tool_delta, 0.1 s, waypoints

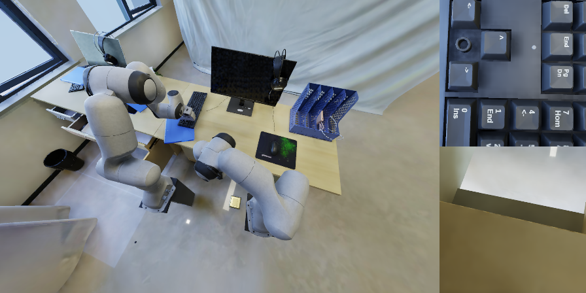R 30 1018 467, 51 22 83, -85 26 46, 0. L -291 823 684, 0 100 5, 98 1 -19, 0. Camera 867, 0 88 47, 100 0 0

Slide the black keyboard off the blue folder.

R505499489498497490500 L434523510499494501500
